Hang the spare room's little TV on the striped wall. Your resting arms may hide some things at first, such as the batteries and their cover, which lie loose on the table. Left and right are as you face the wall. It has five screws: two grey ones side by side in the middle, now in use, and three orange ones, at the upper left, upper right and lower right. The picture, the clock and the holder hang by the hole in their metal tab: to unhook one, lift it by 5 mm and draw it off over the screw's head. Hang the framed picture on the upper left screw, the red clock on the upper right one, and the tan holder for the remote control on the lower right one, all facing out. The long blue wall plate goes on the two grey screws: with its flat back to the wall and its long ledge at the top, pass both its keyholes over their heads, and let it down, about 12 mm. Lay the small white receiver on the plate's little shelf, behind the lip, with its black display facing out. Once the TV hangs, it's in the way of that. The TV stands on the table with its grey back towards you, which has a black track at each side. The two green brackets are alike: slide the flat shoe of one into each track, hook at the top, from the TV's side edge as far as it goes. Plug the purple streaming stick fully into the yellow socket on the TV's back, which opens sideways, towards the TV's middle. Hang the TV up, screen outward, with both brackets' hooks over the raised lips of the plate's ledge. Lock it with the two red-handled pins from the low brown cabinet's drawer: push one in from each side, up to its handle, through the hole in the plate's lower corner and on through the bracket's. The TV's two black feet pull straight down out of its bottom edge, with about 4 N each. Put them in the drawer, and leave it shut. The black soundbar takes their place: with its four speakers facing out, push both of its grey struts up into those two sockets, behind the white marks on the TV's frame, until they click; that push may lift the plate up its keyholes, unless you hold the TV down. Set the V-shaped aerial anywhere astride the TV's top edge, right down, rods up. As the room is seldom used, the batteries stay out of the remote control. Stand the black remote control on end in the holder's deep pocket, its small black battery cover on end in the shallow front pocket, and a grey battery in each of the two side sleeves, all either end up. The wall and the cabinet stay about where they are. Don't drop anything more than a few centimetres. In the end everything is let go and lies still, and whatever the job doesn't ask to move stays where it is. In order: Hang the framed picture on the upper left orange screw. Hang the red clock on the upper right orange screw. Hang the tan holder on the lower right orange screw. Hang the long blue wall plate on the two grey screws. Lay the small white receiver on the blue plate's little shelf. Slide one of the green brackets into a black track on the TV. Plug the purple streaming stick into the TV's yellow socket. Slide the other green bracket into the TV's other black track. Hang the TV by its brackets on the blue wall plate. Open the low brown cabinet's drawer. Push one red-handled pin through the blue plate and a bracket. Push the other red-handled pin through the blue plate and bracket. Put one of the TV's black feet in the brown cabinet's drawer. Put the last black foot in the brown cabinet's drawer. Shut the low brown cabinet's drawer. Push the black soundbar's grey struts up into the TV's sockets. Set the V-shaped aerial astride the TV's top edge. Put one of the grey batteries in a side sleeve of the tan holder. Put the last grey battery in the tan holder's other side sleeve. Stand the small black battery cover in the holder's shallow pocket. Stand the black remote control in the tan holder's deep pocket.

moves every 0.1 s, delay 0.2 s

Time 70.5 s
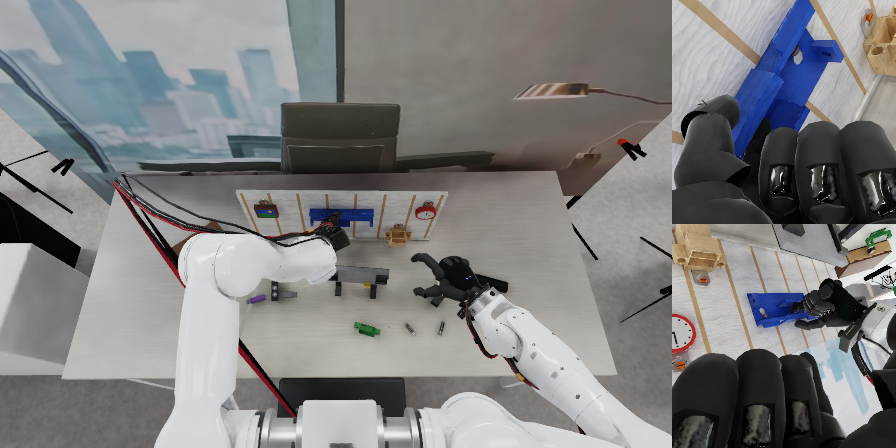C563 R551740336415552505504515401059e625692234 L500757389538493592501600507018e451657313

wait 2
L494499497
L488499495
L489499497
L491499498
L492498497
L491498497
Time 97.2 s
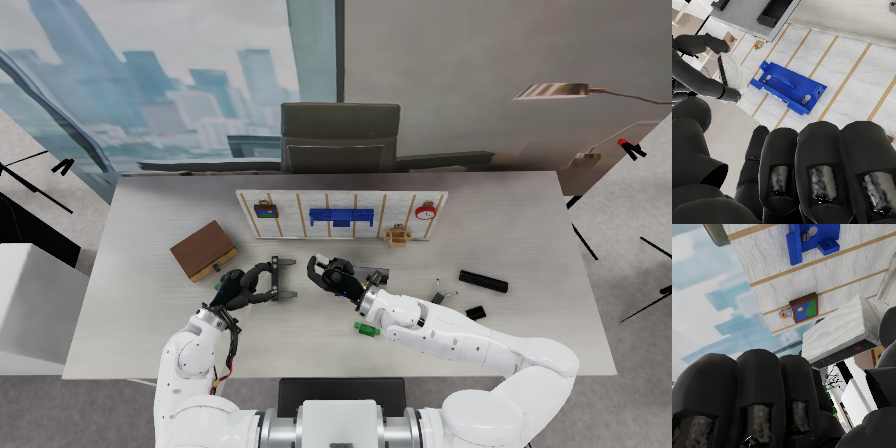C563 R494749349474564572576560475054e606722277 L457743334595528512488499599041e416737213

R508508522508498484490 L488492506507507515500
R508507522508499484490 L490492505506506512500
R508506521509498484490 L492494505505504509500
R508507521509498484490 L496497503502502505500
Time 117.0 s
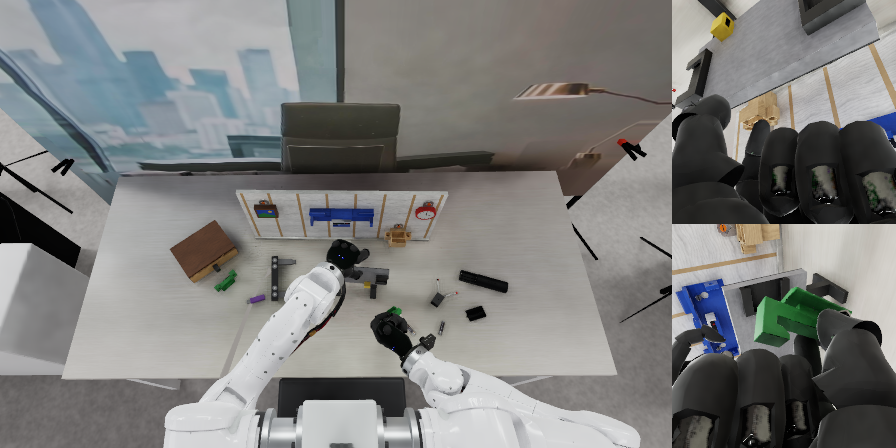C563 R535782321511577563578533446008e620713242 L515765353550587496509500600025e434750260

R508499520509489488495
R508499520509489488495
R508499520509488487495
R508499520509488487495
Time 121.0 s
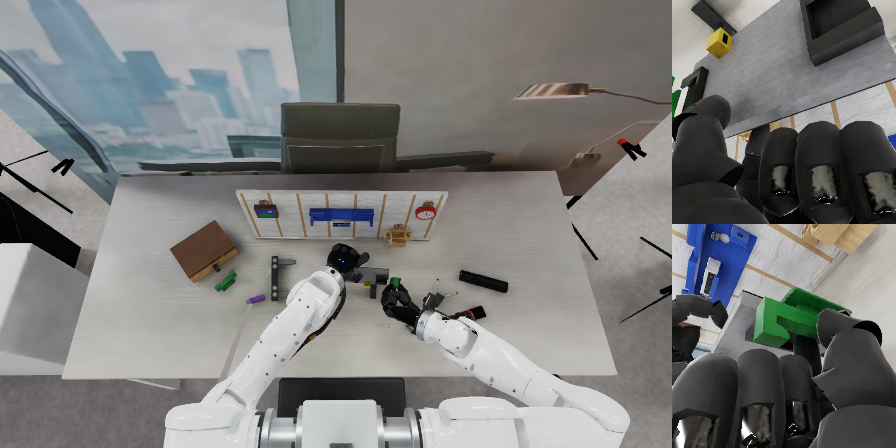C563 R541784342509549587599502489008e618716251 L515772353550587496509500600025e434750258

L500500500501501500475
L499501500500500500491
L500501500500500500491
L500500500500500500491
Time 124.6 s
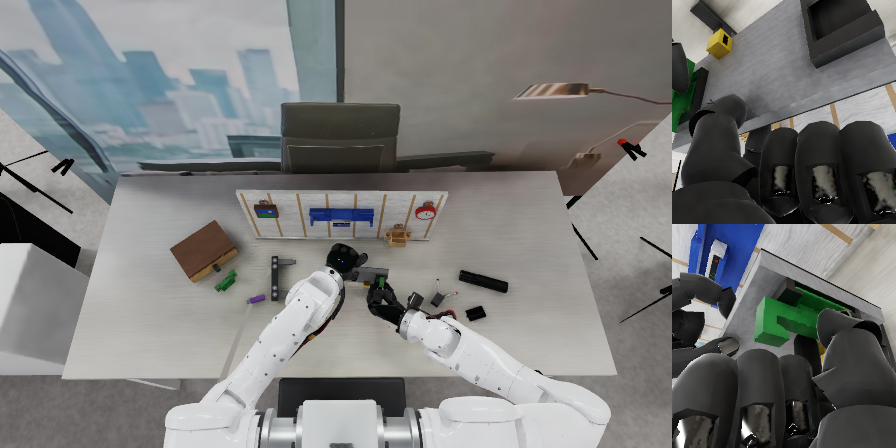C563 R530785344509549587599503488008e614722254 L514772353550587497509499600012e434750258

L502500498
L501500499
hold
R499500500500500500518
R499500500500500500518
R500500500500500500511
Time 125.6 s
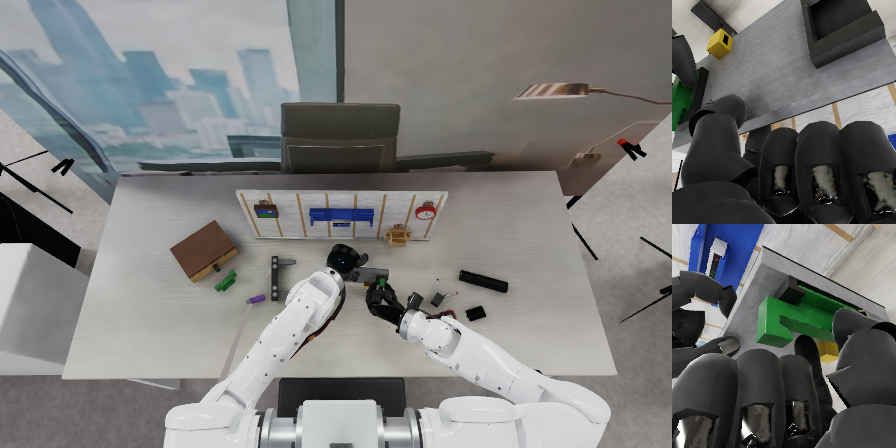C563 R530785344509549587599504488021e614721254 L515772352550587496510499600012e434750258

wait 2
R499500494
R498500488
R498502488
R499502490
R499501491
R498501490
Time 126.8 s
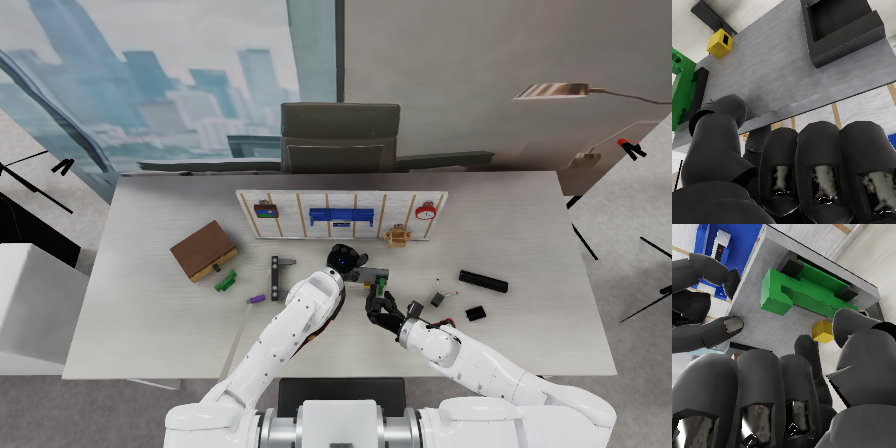C563 R530785338509548587599503488021e616720252 L515772352550587496510499600012e434750258

R499501494e502496504
hold
hold
hold
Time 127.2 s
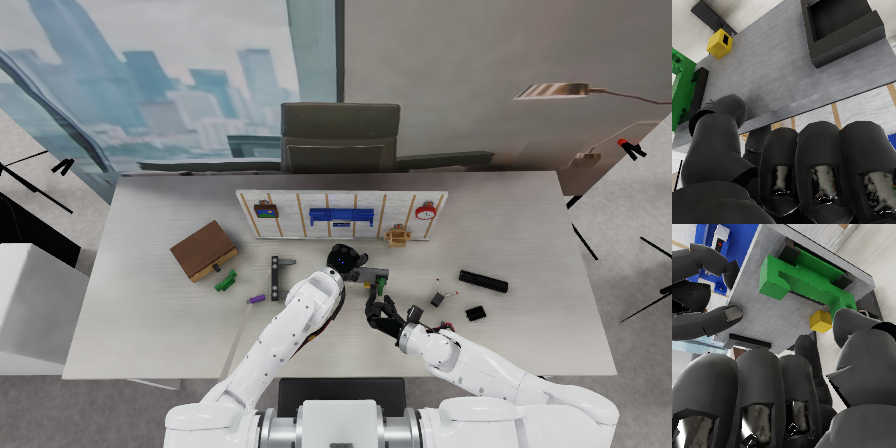C563 R529785335509549587599503488021e616719253 L514772352550587496510499600012e434750258

L500500500500500500517
L500500500500500500517
L500500500500500500511
hold
hold
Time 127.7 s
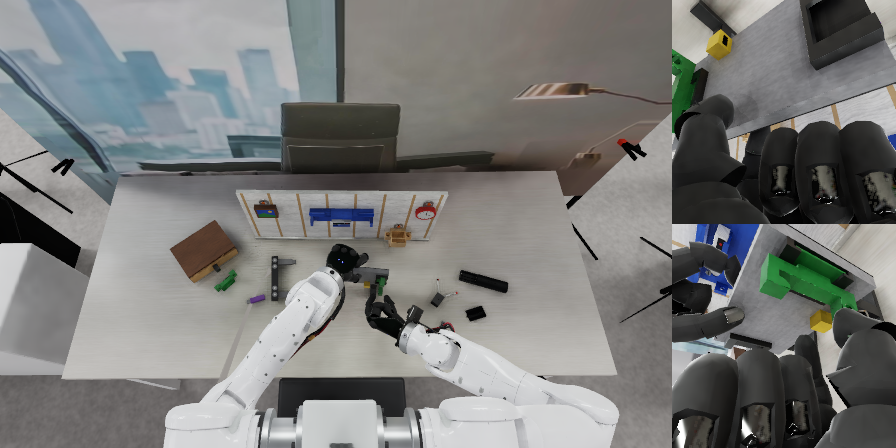C563 R529785335509549587599503488021e616719253 L514772352550587496509499600023e434750258

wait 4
L501494500
L501489500
L501481500
L501476501
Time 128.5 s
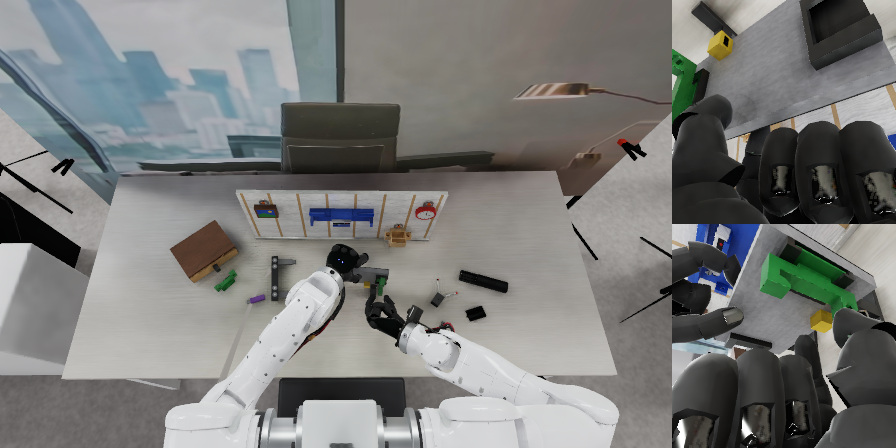C563 R529785335509549587599504488021e616719253 L514771352549587496510499600024e434750259

L501483502
L501492502
L501498500
L501498500
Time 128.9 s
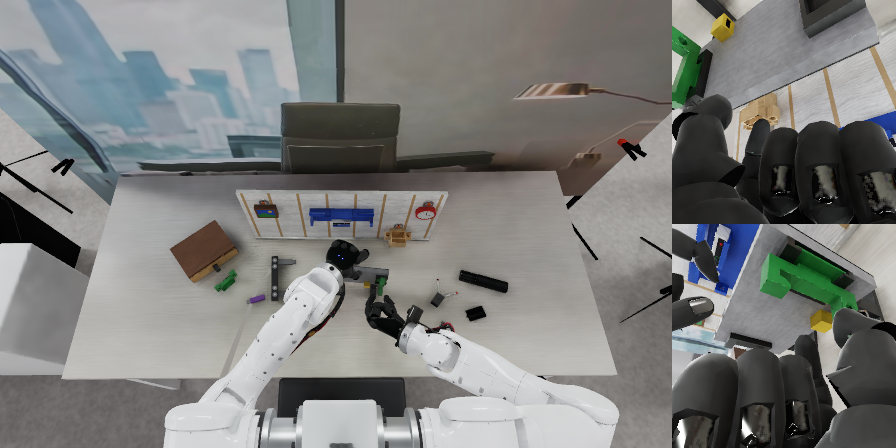C563 R529785335509549587599504488021e616719253 L514765352549587496510499600024e434750260

hold
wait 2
R502491491497502504500 L490493499500498502500
R504483481493504508500 L479487497499497505500
R505482479492504509500 L469489497501496508500
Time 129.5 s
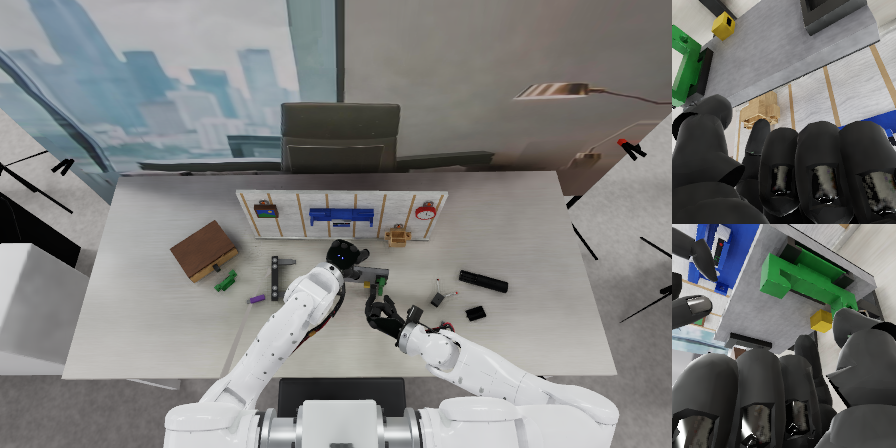C563 R529784334509550586599506487021e617717252 L513764352549587496509500600024e433750260

R506484481492503509500 L465493498502495509500
R506485483492503508500 L467498496501495508500
R506487485493503507500 L467504495502495508500
R506487488493503507500 L465509494502495509500
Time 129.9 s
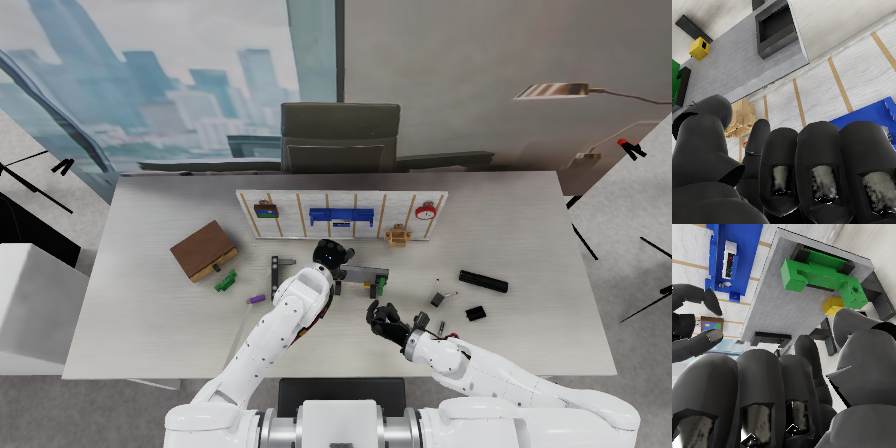C563 R531776326505561579596518480021e621709250 L500760351539592500502499600024e428749258

R506487489492503508500 L464512493502495509500
R504492493496502505500 L477508496501497506500
R504493494496502504500 L478511496501498505500
R504491493493503507500 L471513496502496507500
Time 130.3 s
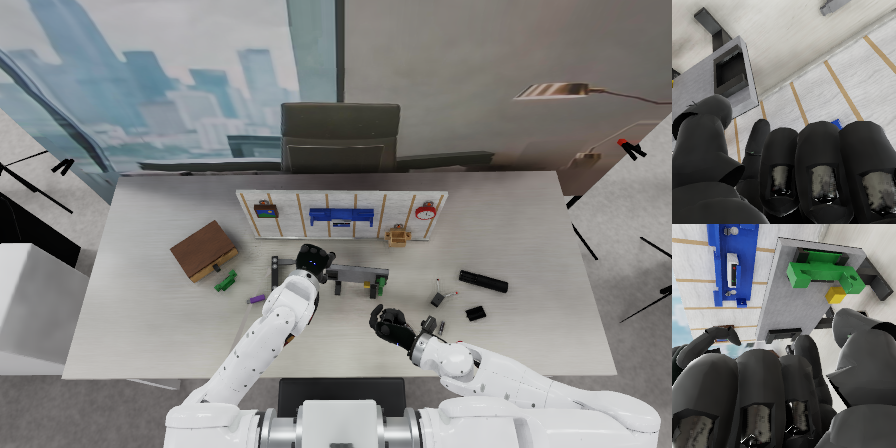C563 R532772322502568573593525474021e624702249 L489763349529595505496496600024e422748254

R505488492493503508500 L465518494502495509500
R504493495496502505500 L479512495501497506500
R503494496495502505500 L479513495501497505500
R504491496493503507500 L473516495502496507500
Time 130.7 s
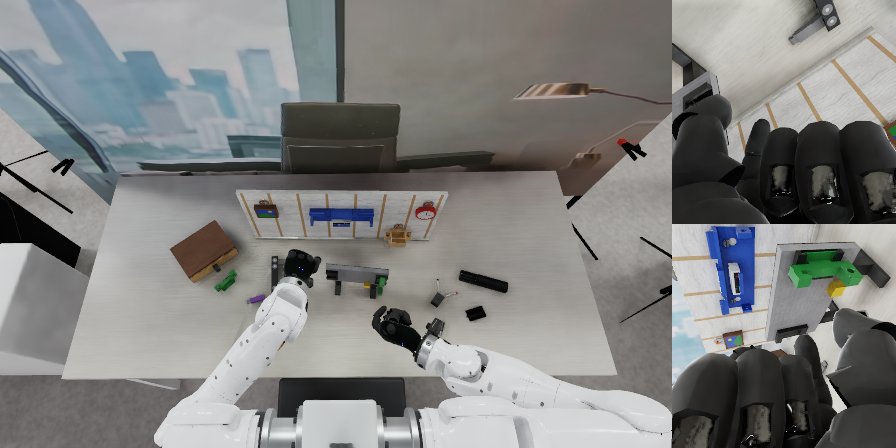C563 R534768320498574567589532468021e625696249 L478768348520598509491492599024e417746249

R505489496493503508500 L467521493501496509500
R503494497496501505500 L479514495500498505500
R503494498496501504500 L479515496500497505500
R504492499493503507500 L473518496500496507500
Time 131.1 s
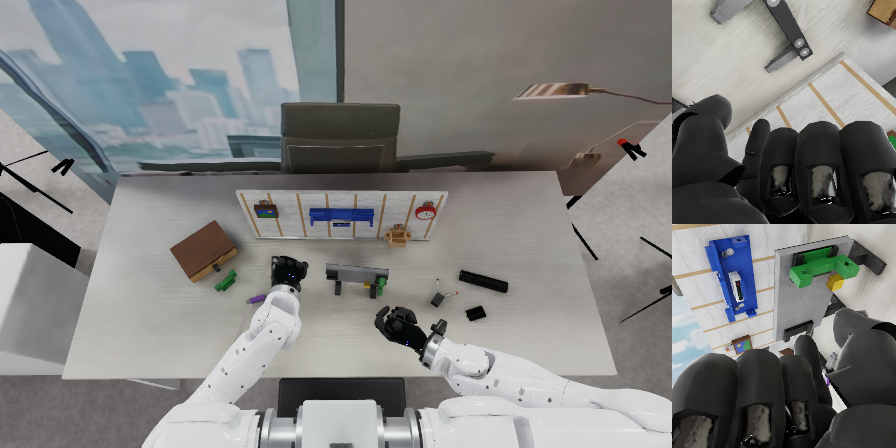C563 R535764318492580560584538461021e626690249 L468773346510599512487489599024e412744244

R505490499493503508500 L468523494499496508500
R504493500496502505500 L479515496500497505500
R503493501496502505500 L480517496498497505500
R503492501494503508500 L475521496497497507500
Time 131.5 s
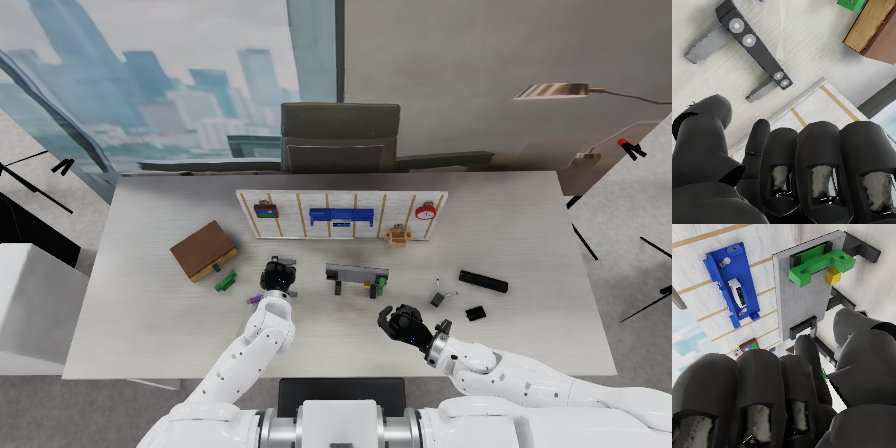C563 R537762318487584553578542453021e627685249 L458780345501599513483487598024e409742241

R504490501494503508500 L469525496497496508500
R504494501497501504500 L480517496498497505500
R504493501496502505500 L482518496496497504500
R505491501493504508500 L477523497494497505500
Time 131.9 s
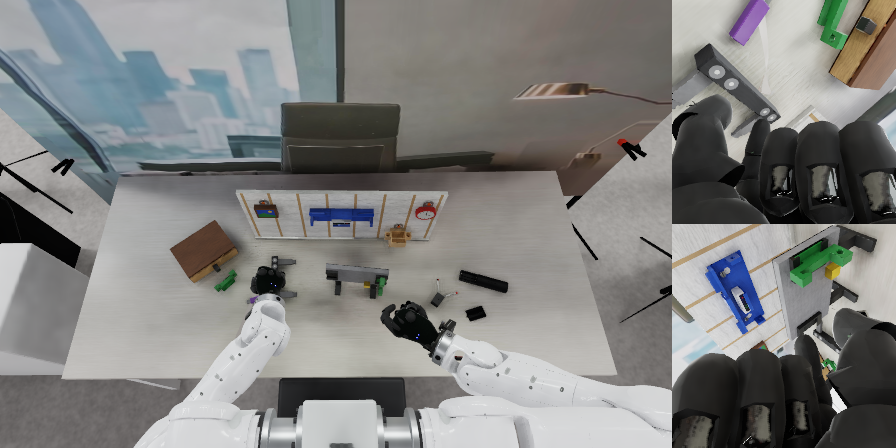C563 R538759318480586547572545447021e627681249 L449787344493599510479489597024e408741240

R504490501494503508500 L474526497493496506500
R505488501492503510500 L477525498492496506500
R506486501490505512500 L481524499491497505500
R507486501490505512500 L490514500495499502500
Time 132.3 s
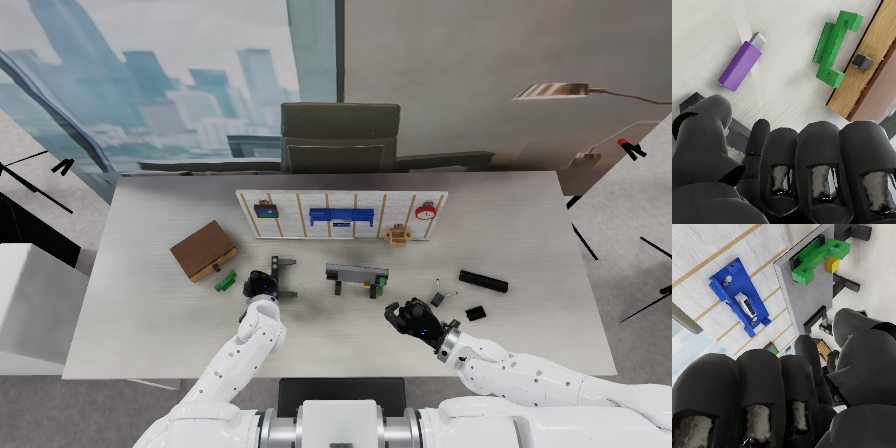C563 R540755318470588537562548437021e627677250 L440797343485599500474496597024e408741240

R507487500489504513500 L497504500
R508487500489505513500
R509487501489505512500
R507487501489505512500
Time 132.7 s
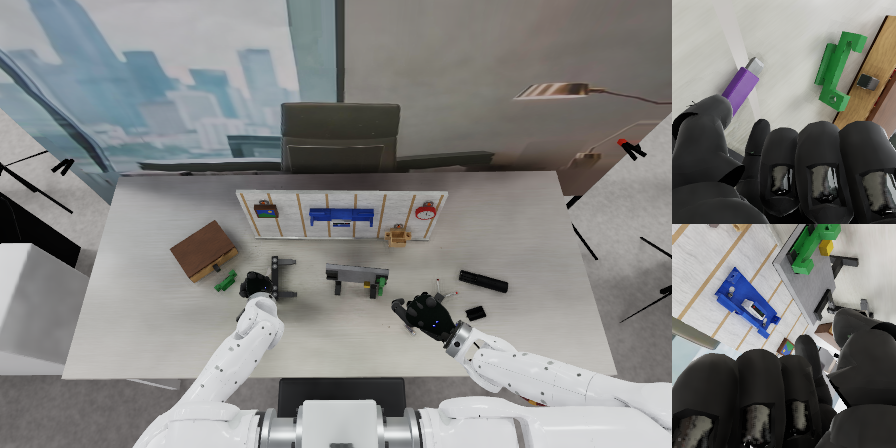C563 R542750318457586527548547426021e626671249 L438800343484599496473500596024e408742242

R507487503489505513500
R507488505489505513500
R508489508490505512500
R508490511490505513500
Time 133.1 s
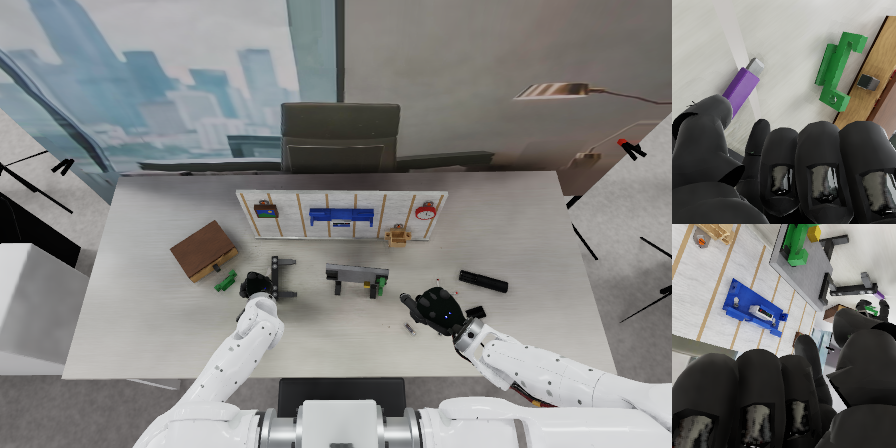C563 R544744319442580516533541415021e625666248 L438800343484599495473500596024e408742242

R508492513489506513500
R508492517490506513500
R507493519490505513500
R507495520491504511500
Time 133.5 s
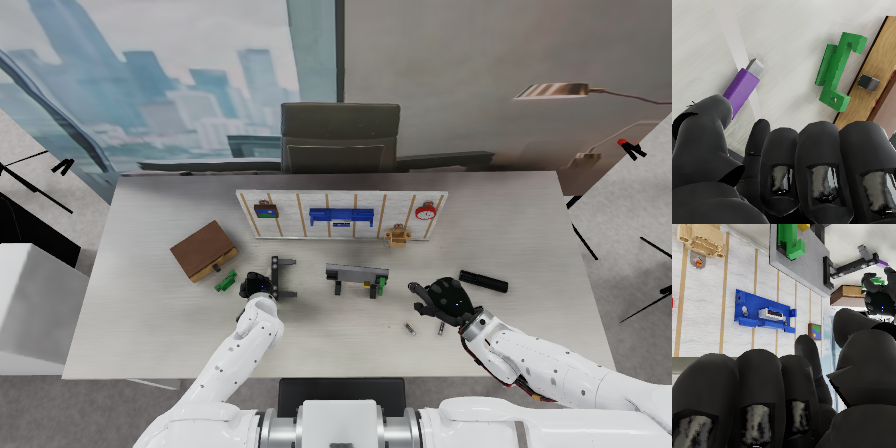C563 R548741324427568509516529406021e625665248 L437800343484599495474500596024e408742242

R505497518494503508500
R504497515496503506500
R502498512497502505500
R502498510498501504500
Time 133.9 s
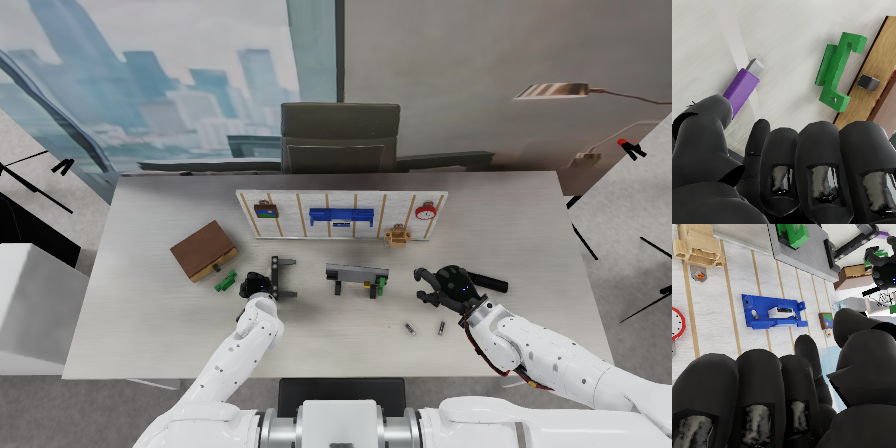C563 R550739330419558506508520402021e626669248 L437800343484599495474500596024e408742242

R502499509498501504500
R502499509498502503500
R502499509498502503500
R502499509498501503500
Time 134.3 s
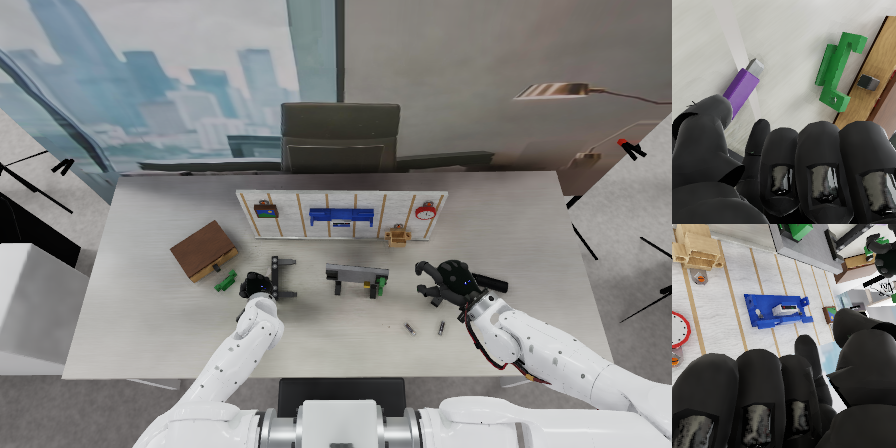C563 R550739333416555505505517402021e626671248 L437800343484599495474500596024e408742242

R501499506
R501499503
R501499502
R501499502
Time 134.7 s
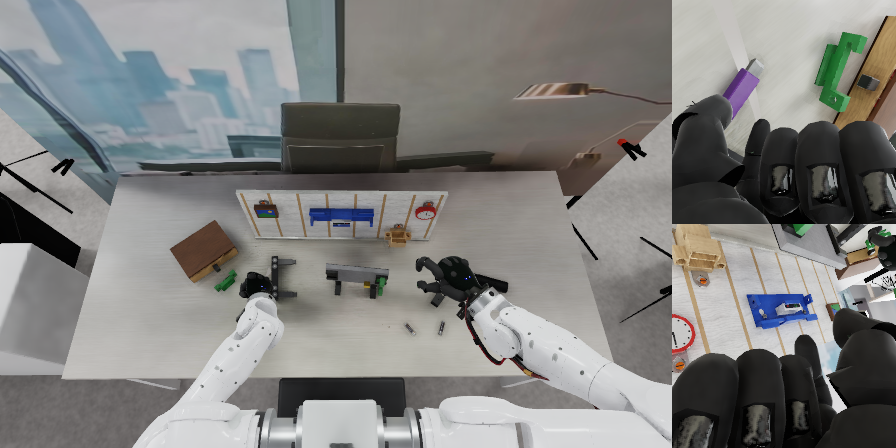C563 R551739336415552505504514401021e627673248 L437800343484599495474500596024e408742242

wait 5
L499506501500499500500
L499510501
L500511500500498500500
L502507500
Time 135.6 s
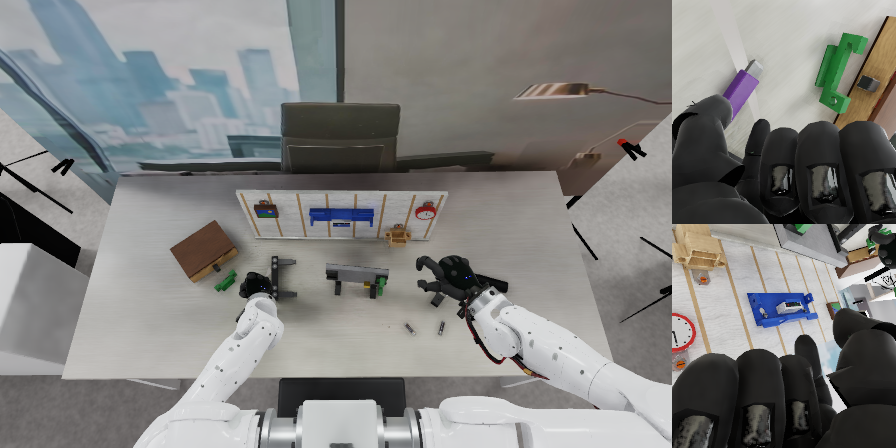C563 R551739336415552505503515401021e627673248 L437802343483599495473500596024e409742242

L503506500
L502507500
L501508500
L501508500
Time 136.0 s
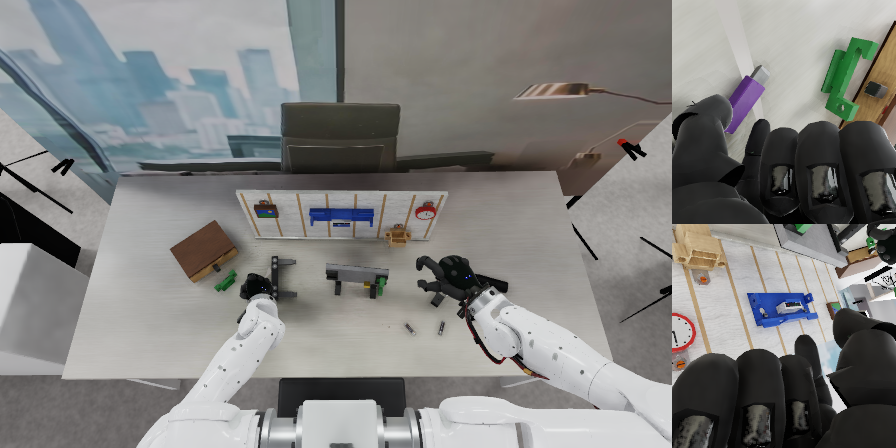C563 R551739336415552505503515401021e627673248 L437804343483598496472500596024e410743242

L502506500
L502503500
L502501500
L502500500
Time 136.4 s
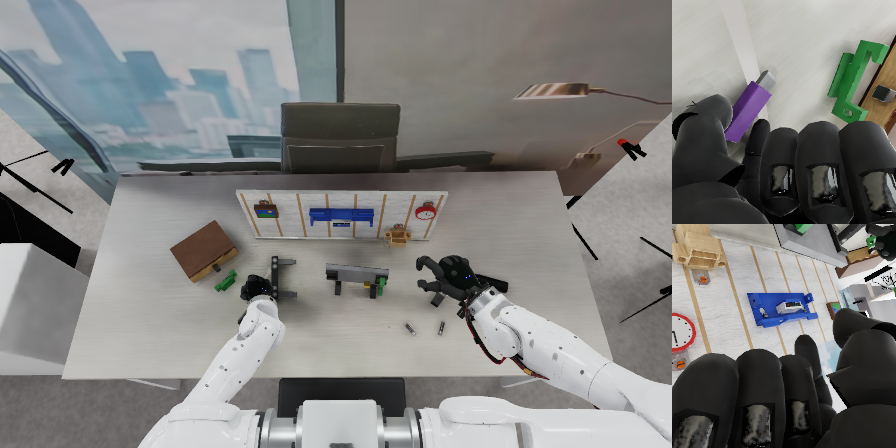C563 R551739336415552505503515401021e627673248 L437806343483598495472500596024e410743242

L502500500
hold
hold
L501501500500500500490
L500503500500500500490
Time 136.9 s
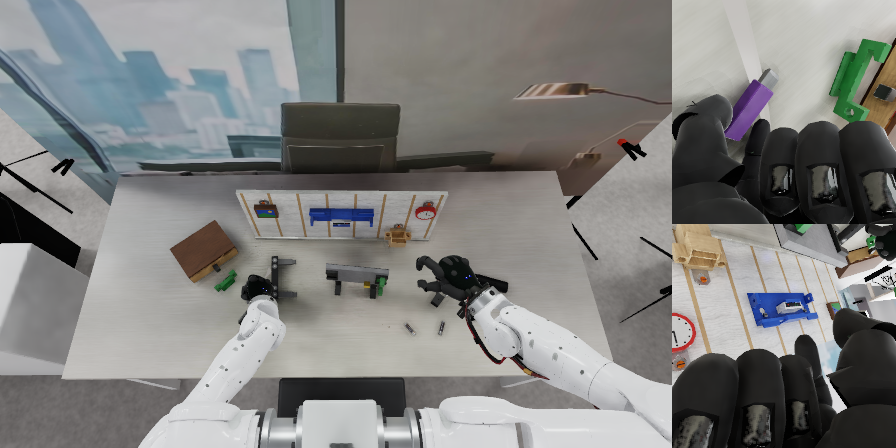C563 R551739336415552505503515401021e627673248 L437807343484599495472500596024e410743242

L500504500
L500503500
L500503500
L500500500
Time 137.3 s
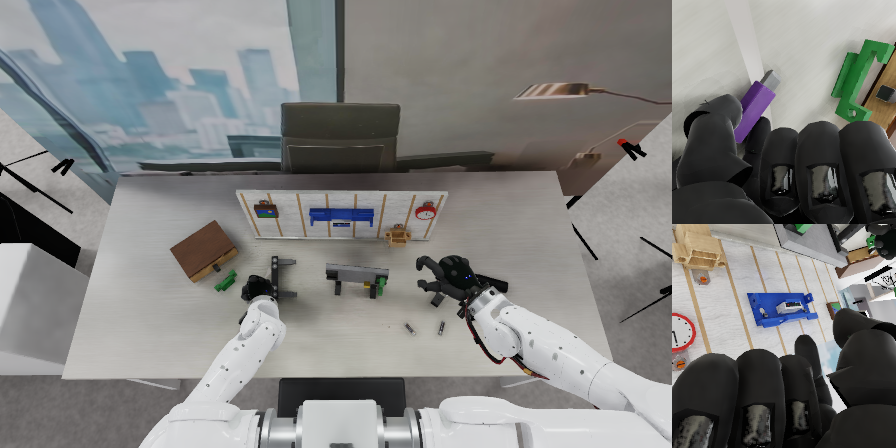C563 R551739336415552505503515401021e627673248 L437807343483599495472500596016e411743242

hold
L500499499
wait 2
L498500499
L498500499500500500485
L499500499500500500485
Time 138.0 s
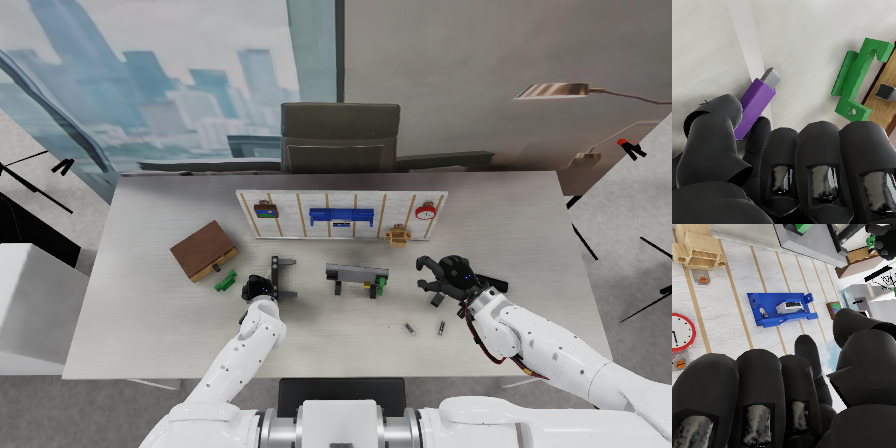C563 R551739336415552505503515401021e627673248 L437807343484599496472500596016e411743242

L500500500500500500490
L500499500500500500490
L500499500500500500490
L499500500
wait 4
R489507504499502496500 L500487500
R478514509498503492500 L500475500
R469514510497502493500 L500473502501501498490
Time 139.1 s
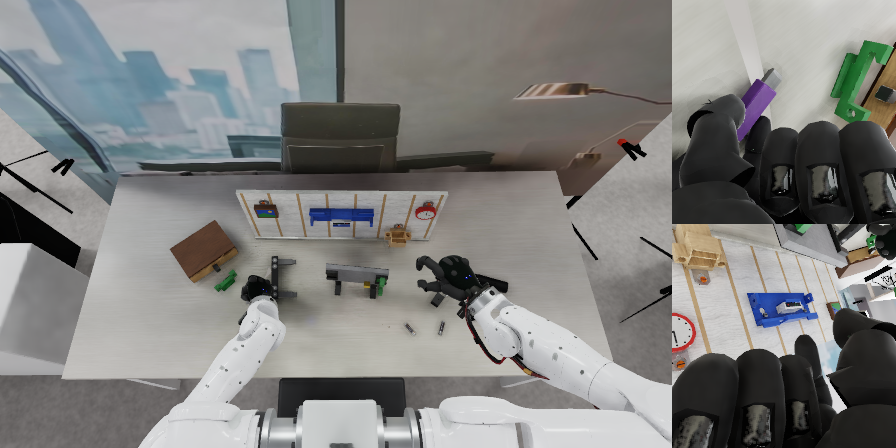C563 R550741337417556506502513401021e627677249 L437806342483598495472501596014e410742242

R467514511497503493500 L499479501501502496490
R471511509499503494500 L497485500500502497490
R470510509499502495500 L497489501500504494490
R469513511497503493500 L496491500500505491490
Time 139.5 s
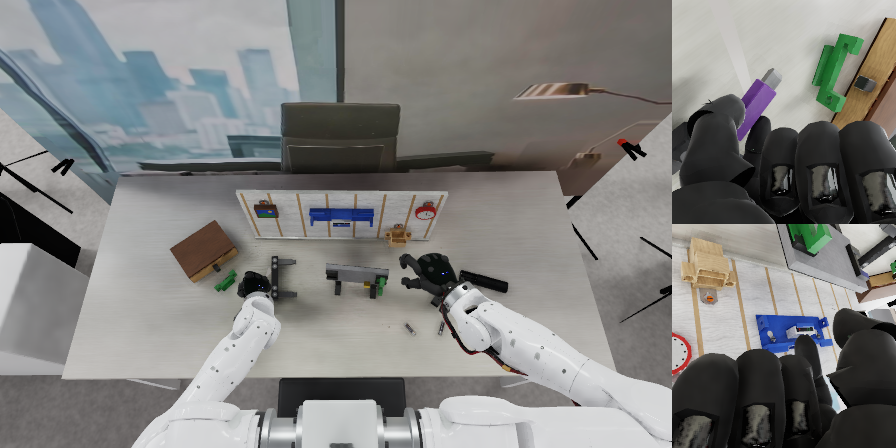C563 R540748341425566507499509400021e626690252 L437797342487599495474501597013e406740240

R469510511498503494500 L493492500500504493490
R467510510498502494500 L493493500500505492490
R467514511497503493500 L494492500500507489490
R469512511498503494500 L490492500500506491490
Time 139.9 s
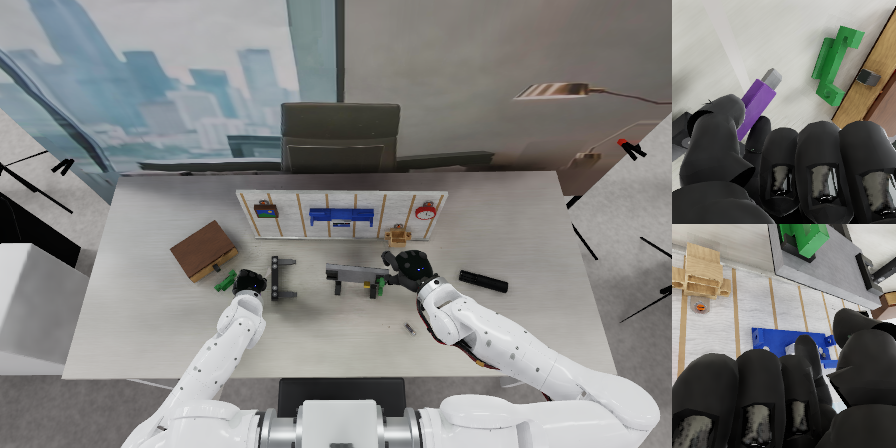C563 R530755346435576507495506400021e621706258 L436794342501600495482505598013e401736238

R468513511498503494500 L490491500499506490490
R468515511497503493500 L491491499499508488490
R473510508498501495500 L489493501500505492490
R477507507499501496500 L489494500499505491490
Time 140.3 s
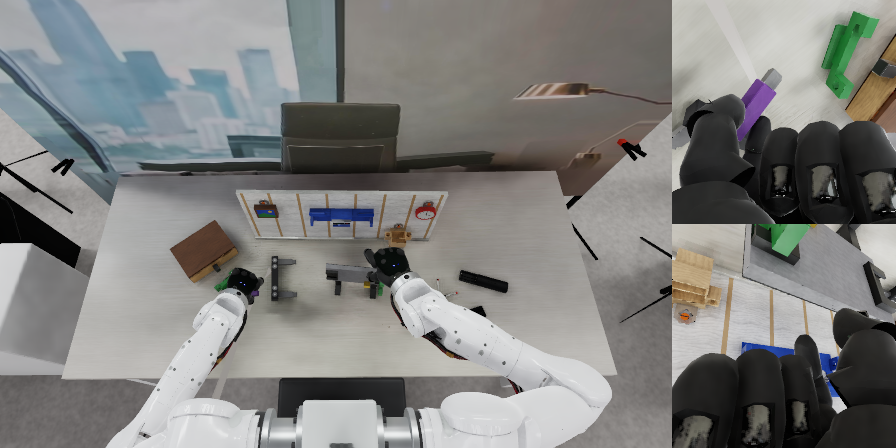C563 R521761350444583508491503400021e613718266 L435791342516598493493508599013e396731235

R479510508499502494500 L493492499499508486490
R484506504499501497500 L487490501499509485490
R492500501 L487491500499509485490
L486490502499508486490
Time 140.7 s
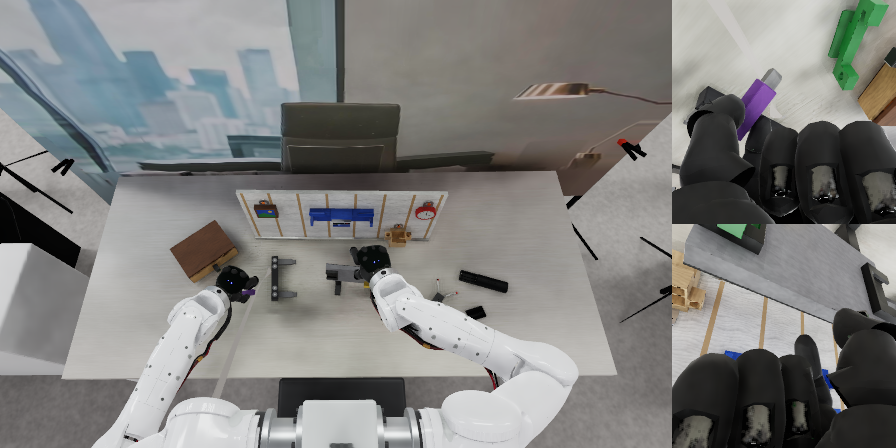C563 R511765353451587507488501401021e605725275 L433787341537592488509510599013e391726235

Re498505496 L488490502499509485490
Re497506495 L489490502499509485490
R499502499 L489491502499508484490
L493491500498506483490
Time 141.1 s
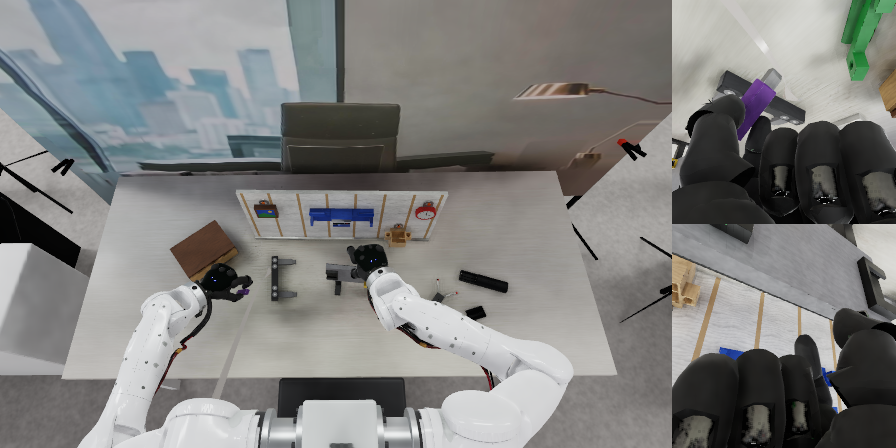C563 R511765353451587507488502401021e604726275 L429783341555581480525507597013e389724239

L495491499497504483490e495494519
L499492497496503483490e494492516
L499494494495502484490
L505494491494498483490
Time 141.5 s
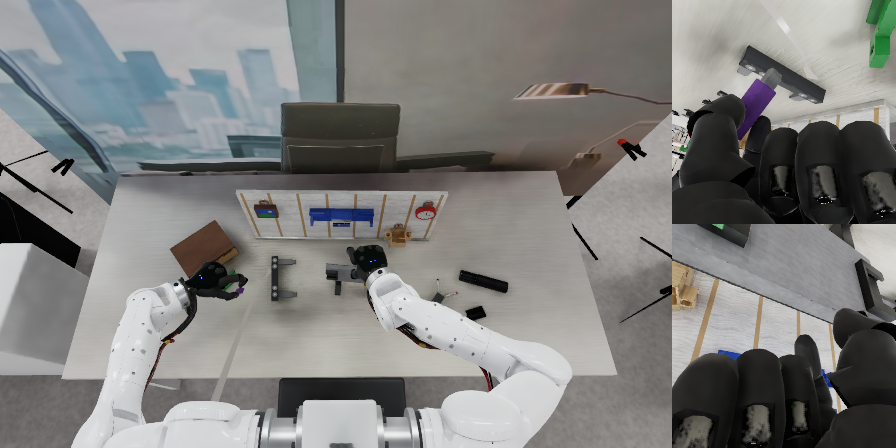C563 R511765353451587507488501401021e603727275 L428778340570566473533503594013e388723244

L508495488493496484490
L511497485492494485490e491486495
L513499483491493486490e491486491
L516501481490492488490
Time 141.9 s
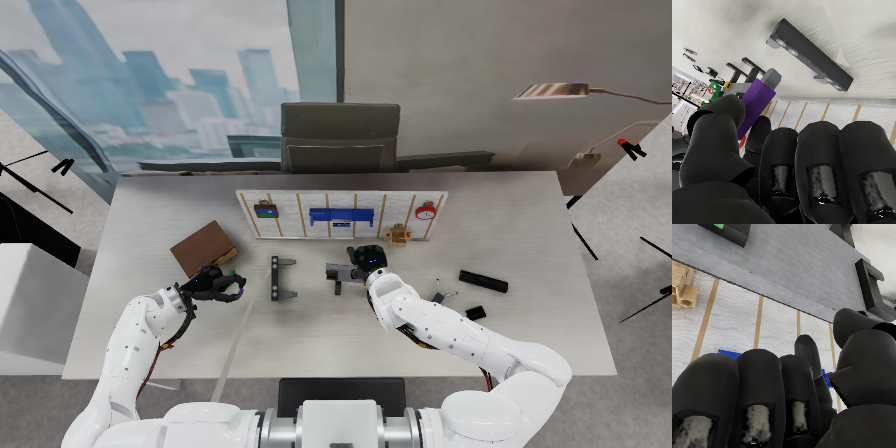C563 R511765353451587507488501401021e603727275 L431773337588540474528502596013e385718246

L518500480489490489490
L520500479489489490490
Re498504496 L521500479489489490490
Re498505495 L520498480489489489490
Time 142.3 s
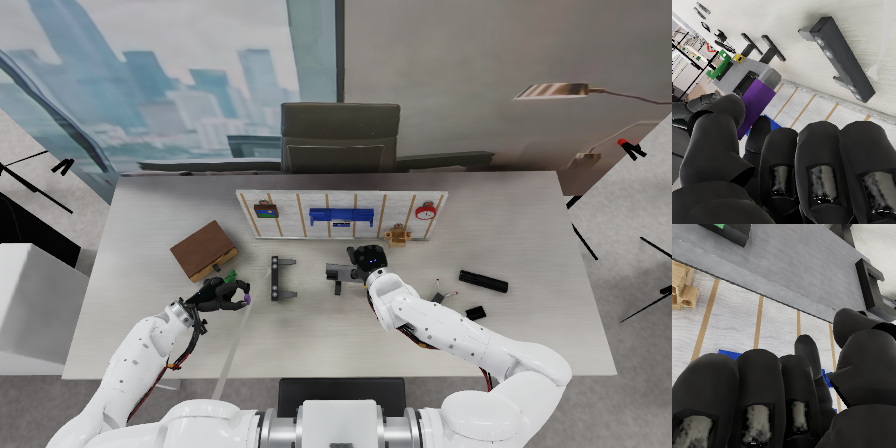C563 R511765353451587507488501401021e603727274 L436772332596523483515510598013e382713241

L520498480489489490490
L520498480489489490490
L521498480489489489490
L521499482489488489490
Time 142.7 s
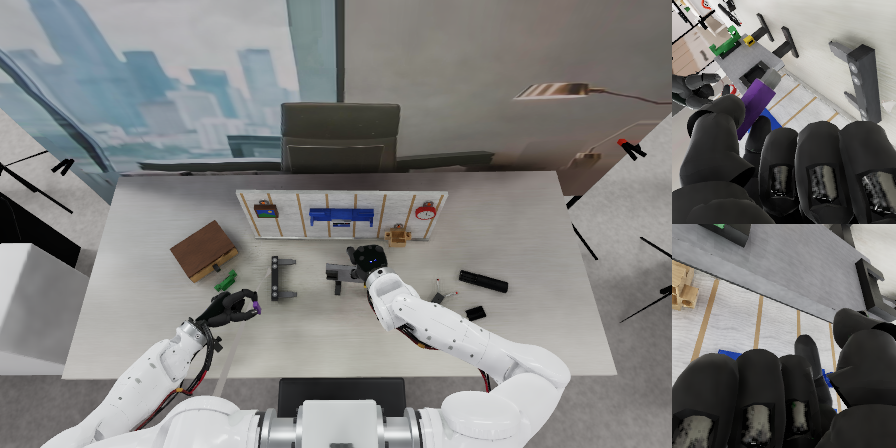C563 R511765353451587507488501401021e603728274 L444770325600504501498525597013e380708235

L521498483489488490490
L522499486489489489490
L523500488489489489490
L523502491489488489490
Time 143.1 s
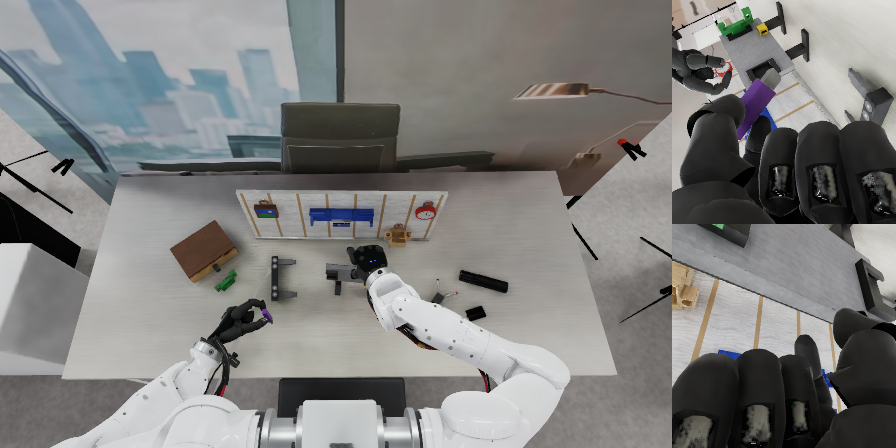C563 R511765353451587507488501401021e603728273 L452770319598491519486541590013e381706230

L524503493489488489490
L525504497489488489490
L525504500489488489490
L526505504489488489490
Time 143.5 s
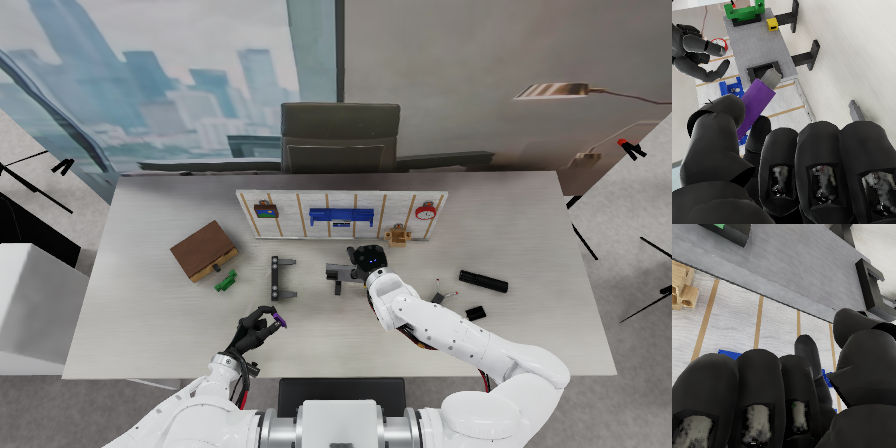C563 R511765353451587507488501401021e603728273 L460771317591482538478557579013e385712224

L526506507488489488490
L527507510488489488490
L527508512489489489490e534533488
L529509515489489489490e538534491
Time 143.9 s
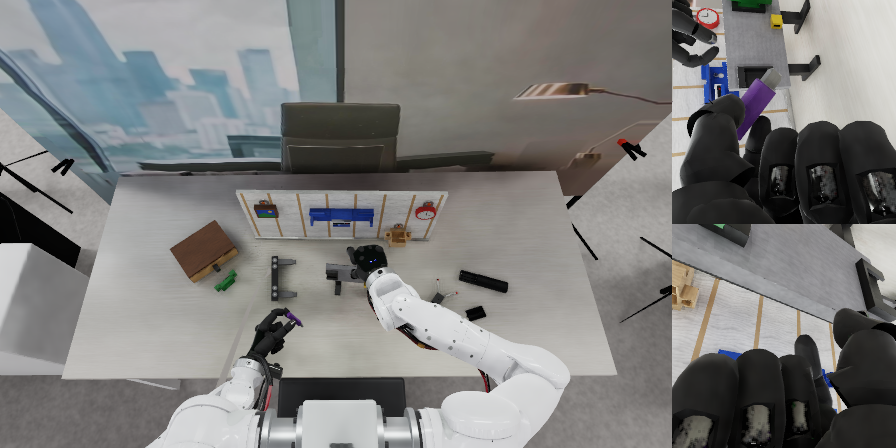C563 R511765353451587507488501401021e603728273 L468775319581478555476572565013e393721219

L528511517488488489490
Re498504496 L529511519488489489490
Re498504496 L529511520488490489490
L529511520489489489490
